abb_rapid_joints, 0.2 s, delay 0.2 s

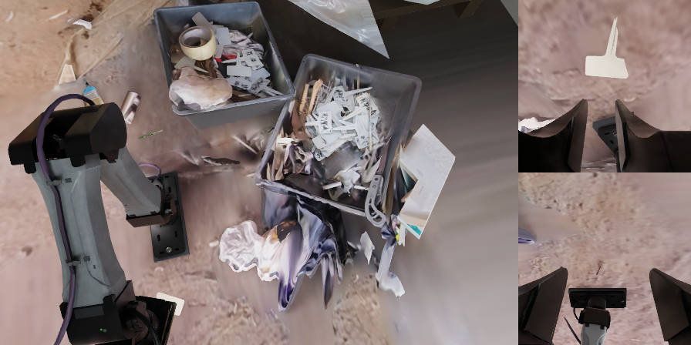R joints -12 86 110 -87 -5 -9, 277 -277 300, 45 0 -89, -2 -100 -2, 87. L joints -95 80 50 -52 4 16, -20 16 61, -8 -12 -99, -93 36 3, 29. Camera 198 -13 772, 5 36 -93, 97 -22 -3
T_ROB_R: MoveAbsJ [-11.7,86.2,109.6,-87.0,-5.3,-8.8], vmax, fine, tool0;
T_ROB_R: g_MoveTo 87.0;
T_ROB_L: MoveAbsJ [-94.9,80.2,50.1,-52.3,4.2,16.1], vmax, fine, tool0;
T_ROB_L: g_MoveTo 29.4;

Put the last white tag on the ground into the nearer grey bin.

T_ROB_L: MoveAbsJ [-99.4,81.5,39.9,-34.3,5.3,18.5], vmax, fine, tool0;
T_ROB_L: g_MoveTo 30.2;
